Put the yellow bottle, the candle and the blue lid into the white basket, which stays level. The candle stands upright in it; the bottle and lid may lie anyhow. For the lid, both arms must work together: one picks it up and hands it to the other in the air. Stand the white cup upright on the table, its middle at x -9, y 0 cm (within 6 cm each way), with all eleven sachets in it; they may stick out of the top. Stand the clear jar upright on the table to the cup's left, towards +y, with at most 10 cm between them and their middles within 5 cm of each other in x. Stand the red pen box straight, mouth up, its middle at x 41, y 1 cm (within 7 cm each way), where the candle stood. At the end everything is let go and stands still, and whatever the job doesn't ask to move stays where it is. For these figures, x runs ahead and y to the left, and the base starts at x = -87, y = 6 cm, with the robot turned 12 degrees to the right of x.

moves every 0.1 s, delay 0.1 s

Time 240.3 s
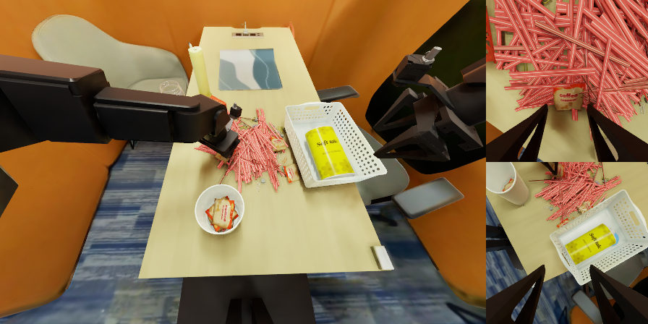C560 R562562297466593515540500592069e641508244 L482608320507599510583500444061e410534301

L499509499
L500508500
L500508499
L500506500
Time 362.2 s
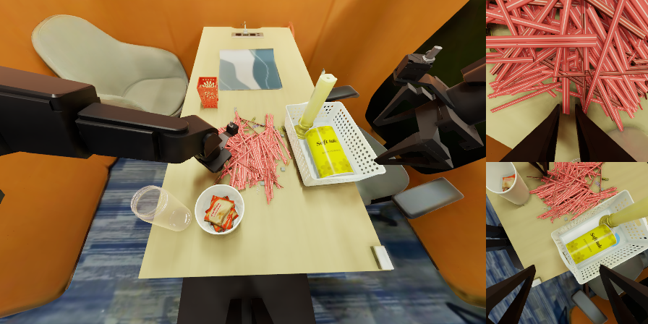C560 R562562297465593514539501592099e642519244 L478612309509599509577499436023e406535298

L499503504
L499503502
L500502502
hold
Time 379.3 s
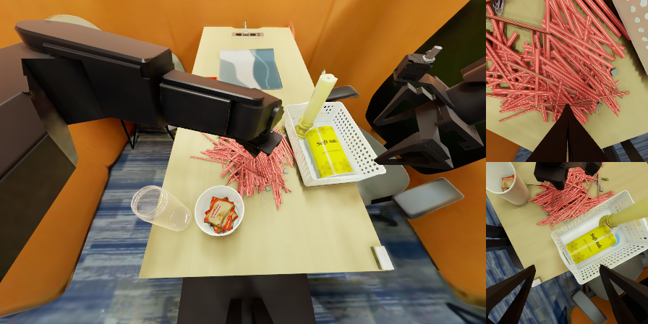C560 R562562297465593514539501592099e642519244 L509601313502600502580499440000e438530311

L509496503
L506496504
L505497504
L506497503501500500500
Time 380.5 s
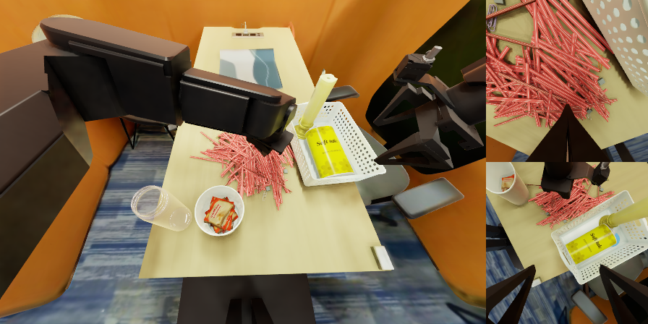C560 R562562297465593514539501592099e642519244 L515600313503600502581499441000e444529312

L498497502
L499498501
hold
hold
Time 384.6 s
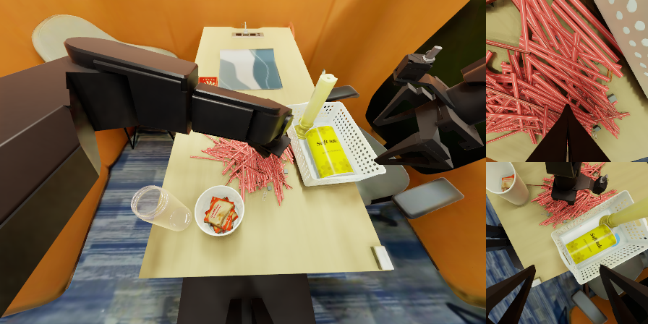C560 R562562297465593514539501592099e642519244 L516609317503600504581500442000e446535312

L495502503
L495502503
L495502503
L495502503
L495502503
L495502502
L496502501
L497502500
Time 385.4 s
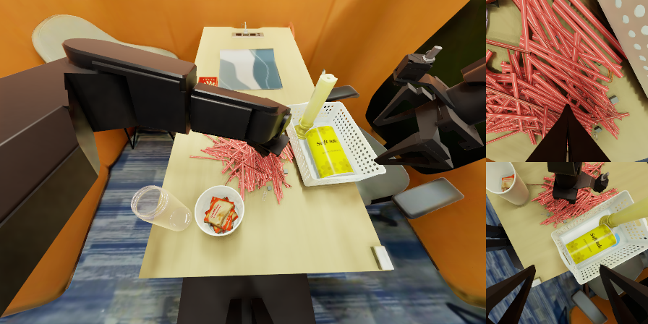C560 R562562297465593514539501592099e642519244 L515609318504600505582500443000e445535312

L498501499
L498501499
L499501499
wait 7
L498501501
L497501503
L496501506500499501500
L495501508
L494501511500497501500
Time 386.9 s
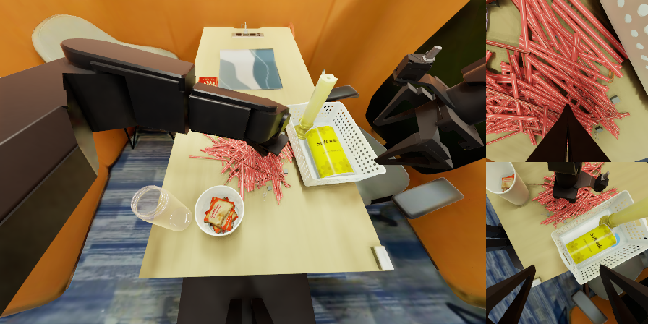C560 R562562297465593514539501592099e642519244 L515610318504600504582499442000e445535312

L493500513500497501500
L492500514500497501500
L492500513501497501500
L493499511501497501500
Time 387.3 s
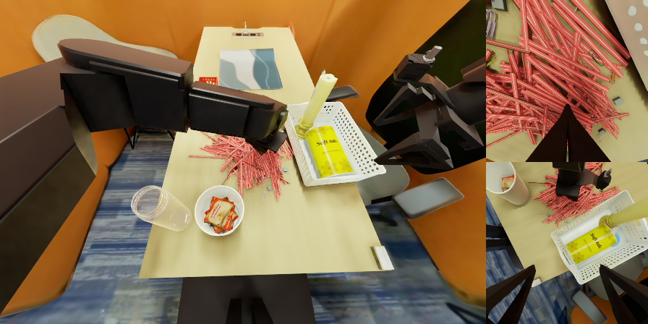C560 R562562297465593514539501592099e642519244 L514610321504600504583499444000e444535312

L493499511501497501500
L493499512501497501500
L493499513500497501500
L493499513
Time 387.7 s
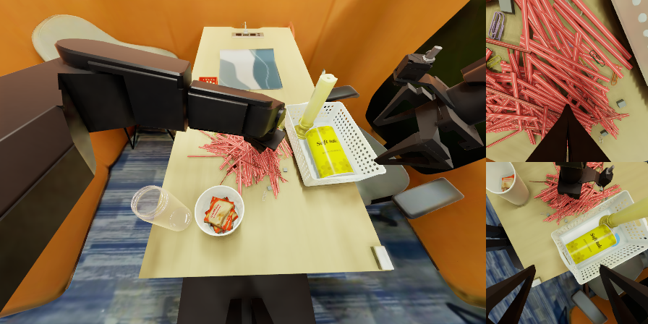C560 R562562297465593514539501592099e642519244 L513610323504600504583499445000e443535312

L494499511
L495499507
L495499506
L496499505
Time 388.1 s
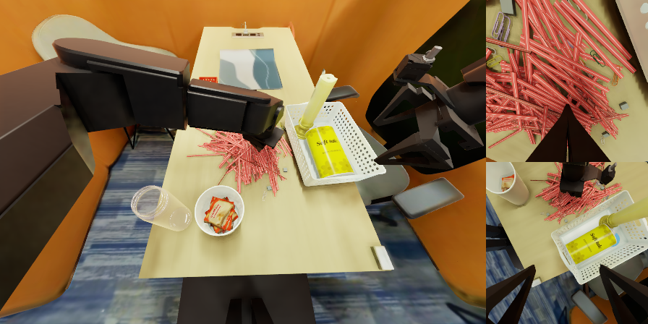C560 R562562297465593514539501592099e642519244 L513610324503600503584499445000e443535312

L496499505
L496499505
L496499505
L496499505
L496499505
L496499505
L496499505
L496499505
L496499505
L498496505
L500493504500500500500
L500488504
L500483505
L498480504
L497477504
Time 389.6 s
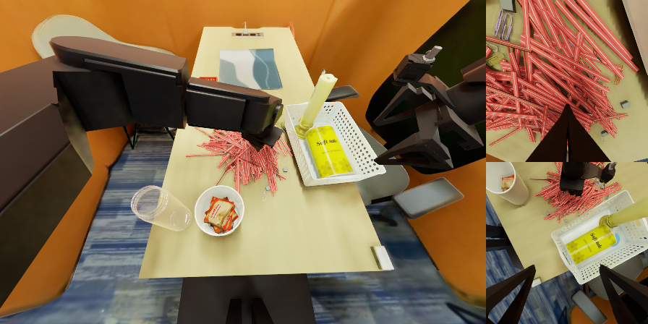C560 R562562297465593514539501592099e642519244 L511609324502600501585499447000e441533311

L491473507502503498500
L486472509502506498500
L479472513502508498500
L476473516502509498500
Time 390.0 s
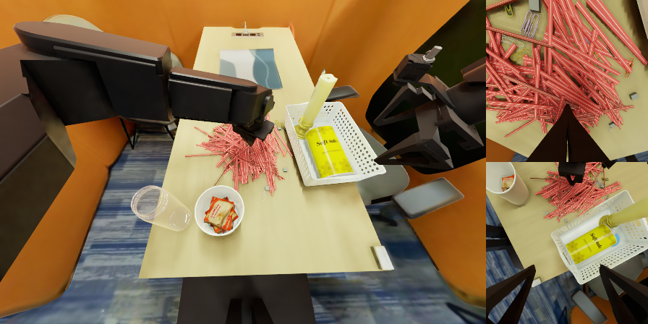C560 R562562297465593514539501592099e642519244 L503604328503600501582498443000e434529310

L479477514502508499500
L478482516503509499500
L478485518503512499500
L471485524504510500500
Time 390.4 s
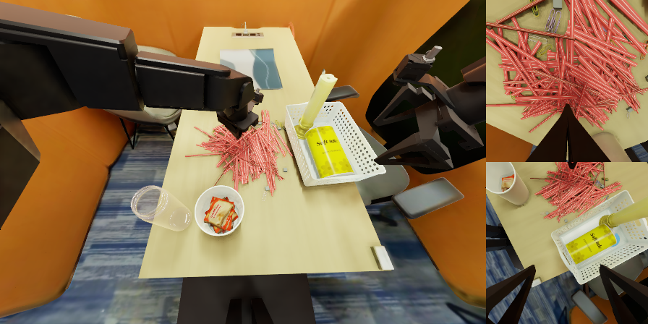C560 R562562297465593514539501592099e642519244 L492602331504600499573496432000e423524308

L480485521504505500500
L483486520504506499500
L482487520503511499500
L471486527504510500500
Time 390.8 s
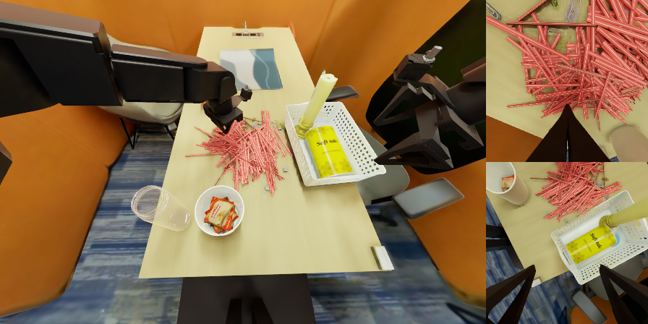C560 R562562297465593514539501592099e642519244 L482602336504600498565496424000e416522305

L478485525505505500500
L480488522504505500500
L480492519503510499500
L473493523503507499500
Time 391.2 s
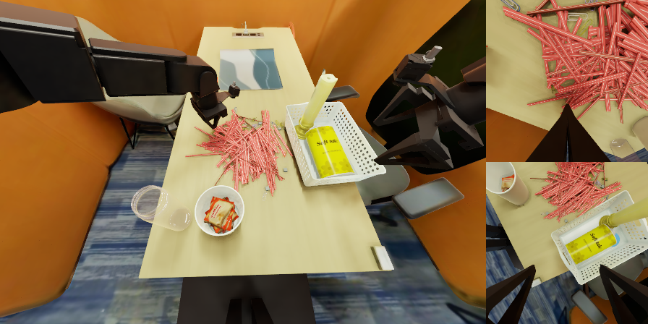C560 R562562297465593514539501592099e642519244 L473602341504600499557497418000e411520303

L479491521504502500500
L487491517504502500500
L494491512503506499500
L491492513503504500500
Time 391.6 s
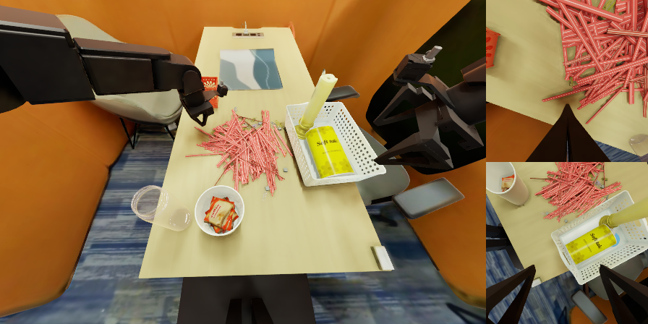C560 R562562297465593514539501592099e642519244 L464604346504600499553497415000e408520301

L490492514503502500500
L495492511503503499500
L498492509503503499500
L499493507503502500500
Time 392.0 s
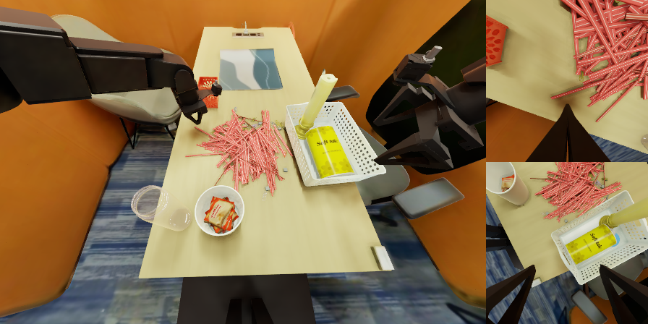C560 R562562297465593514539501592099e642519244 L458604348504600500551497414000e407520300

L499493507503502500500
L500493506502502499500
L499493507502502499500
L501493506
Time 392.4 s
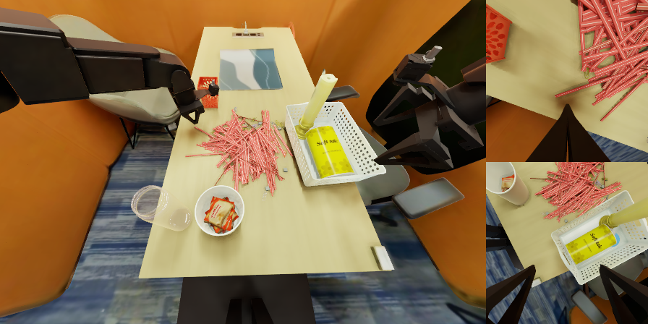C560 R562562297465593514539501592099e642519244 L456605350504600500550498413000e406520300

L504493505
L506493503
L507493503
L507493502
L507493502
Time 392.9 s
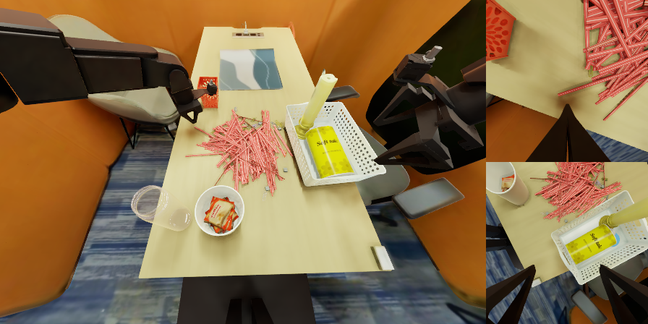C560 R562562297465593514539501592099e642519244 L455605350504600501550499414000e406520300

L507493502
L506493502
L506495501
L506496500
L505497500
L503498501
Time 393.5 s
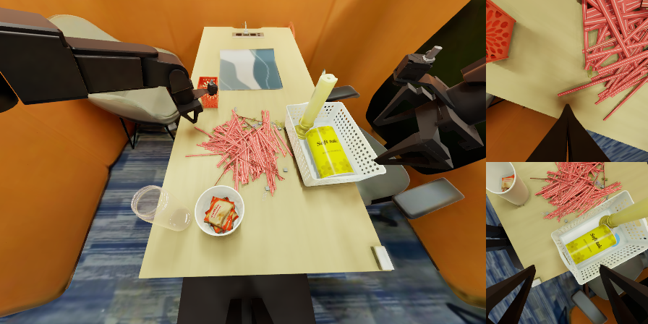C560 R562562297465593514539501592099e642519244 L455605350504600501550499413000e406520300

L502498501
L500498501
L500498501
L500498501
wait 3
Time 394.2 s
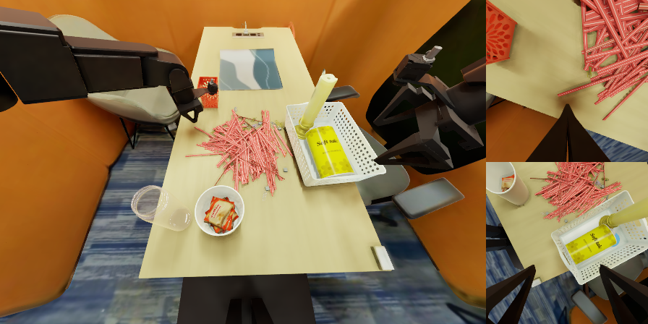C560 R562562297465593514539501592099e642519244 L456604350504600501550499413000e406520300

hold
L498503503
L495507506
L493510509
L492513510
L497513505
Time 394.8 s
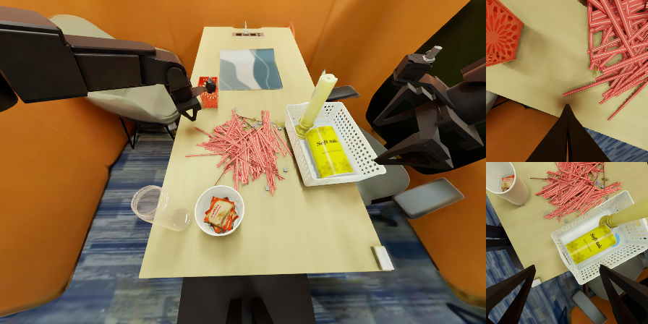C560 R562562297465593514539501592099e642519244 L454604353505600503549500413000e406520300

L499516500
L501517497
L501518497
L500517497
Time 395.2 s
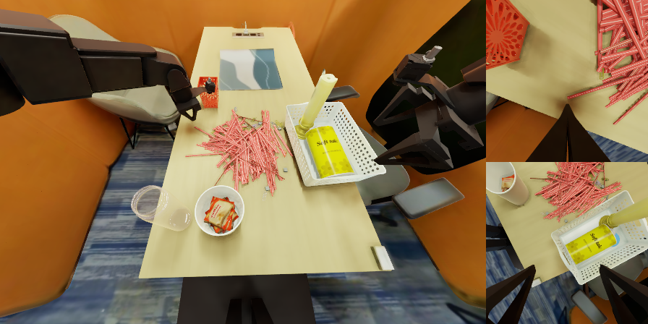C560 R562562297465593514539501592099e642519244 L453607355505600504549501413000e407521300

L500517496
L499516496
L500516497
L500516497
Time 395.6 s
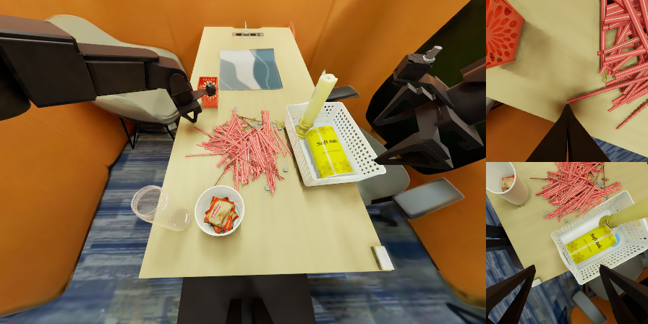C560 R562562297465593514539501592099e642519244 L453609355506600504549500413000e408523301

L500516496
L499515496
L499514496
L500513496
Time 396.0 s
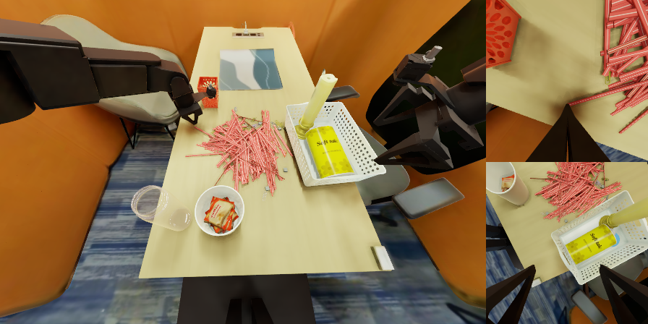C560 R562562297465593514539501592099e642519244 L453611355506600504549500413000e408524301

L500513496
L500512496
L500511497
L500510496
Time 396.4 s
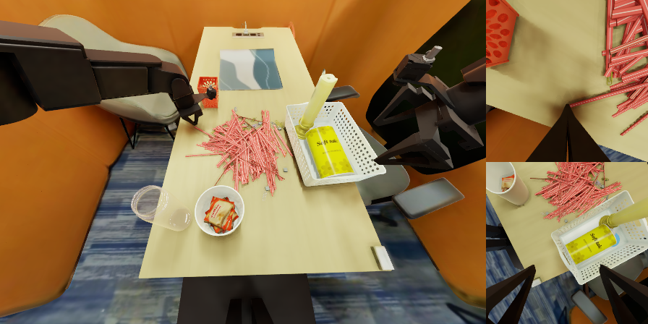C560 R562562297465593514539501592099e642519244 L453612355505600504549500413000e409524301

L500510496
L500510496
L500510496
L500508497
L500504499
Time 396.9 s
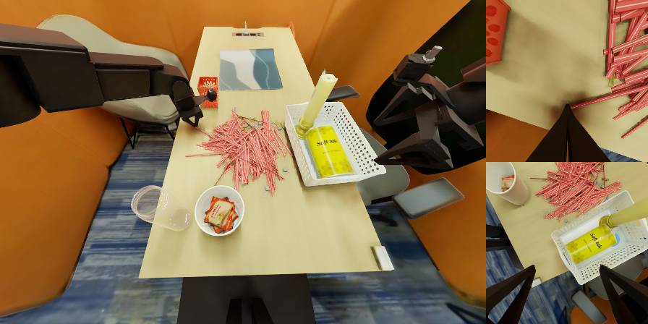C560 R562562297465593514539501592099e642519244 L453614354505600503549500413000e409525301

L500503498
L500503498
L500503498
L500503498
L499503498
L500503498
L500502498
L500502498
L500502498
L502502497
L503502496
L506502493
L508502491
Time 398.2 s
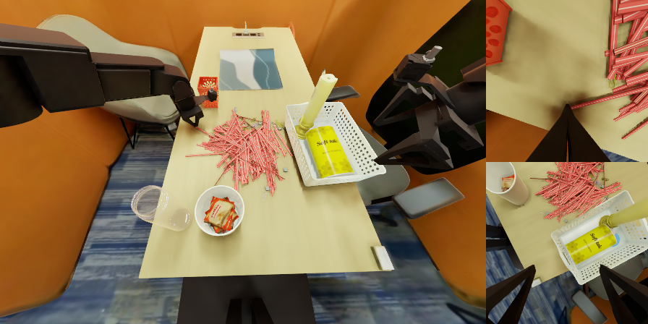C560 R562562297465593514539501592099e642519244 L454614354504600503551501414000e409525302

L512502488
L515502485
L518502482499503499500
L519502480498503499500
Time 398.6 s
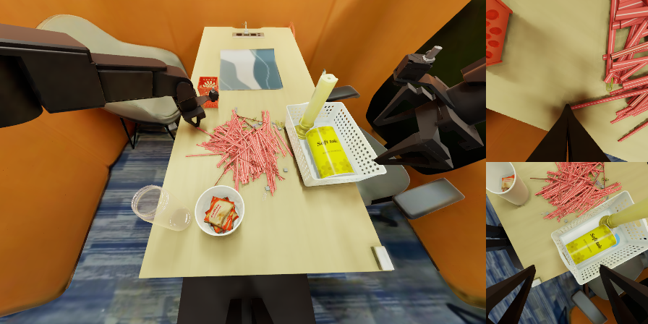C560 R562562297465593514539501592099e642519244 L455614353503600504552502415000e409525302

L518502481498503499500
L515502484498503499500
L514502485498503499500
L513502487498502499500
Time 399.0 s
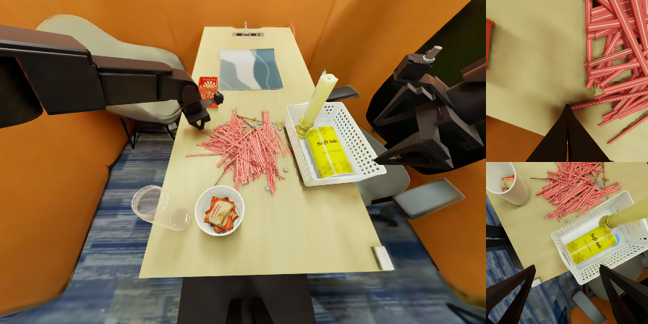C560 R562562297465593514539501592099e642519244 L460614350503600505552502415000e410525302

L514502486498503499500
L513502487498503499500
L513502486498503499500
L512502487498502499500
